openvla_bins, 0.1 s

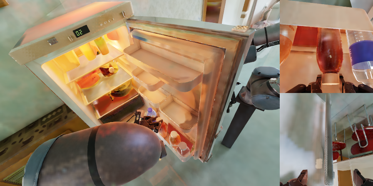R 368 92 604, -11 97 -21, 93 3 -37, 88. L 116 166 780, 75 -18 64, -64 -41 65, 35. Camera 808, -25 -69 -68

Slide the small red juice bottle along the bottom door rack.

128 128 128 128 128 128 254 130 129 126 128 129 129 1
